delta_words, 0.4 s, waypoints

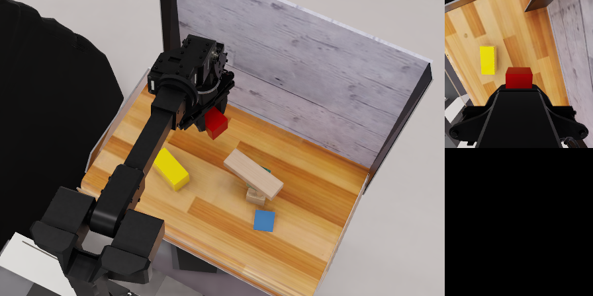R -22 722 389, 3 100 1, 73 -3 68, 30. Camera 869, 0 91 42, 100 0 0

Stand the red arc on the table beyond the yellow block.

R left 26 down 45 away 31 cw 1 close 30
